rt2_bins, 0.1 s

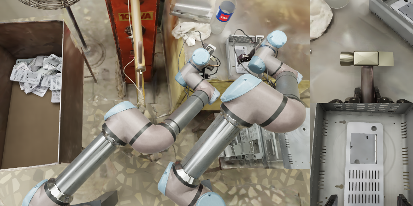R 657 -715 64, 12 -7 -99, -19 -98 4, 87. L 702 -472 36, 29 -36 -89, -75 -66 2, 22. Camera 179 -32 1147, 28 -10 -95, -17 -98 5

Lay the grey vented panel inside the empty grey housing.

0 128 128 128 128 128 128 0 128 128 124 128 128 128 255
